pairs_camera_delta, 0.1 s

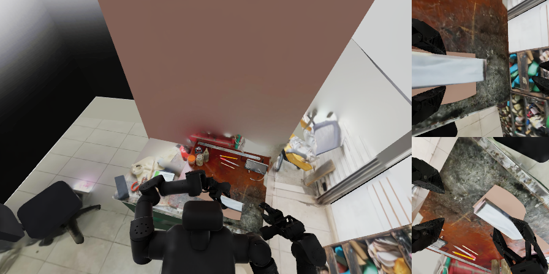R 320 422 1006, -26 5 96, -30 -95 -3, 47. L 143 423 1108, 58 67 46, -35 72 -60, 58. Camera 1156, 2 -64 -77

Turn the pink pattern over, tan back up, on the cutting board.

R: position x=+0 y=+0 z=+0 grip=+1 | L: position x=-1 y=+9 z=+11 rotation rx=-0.3 ry=+0.0 rz=-0.5 grip=-41
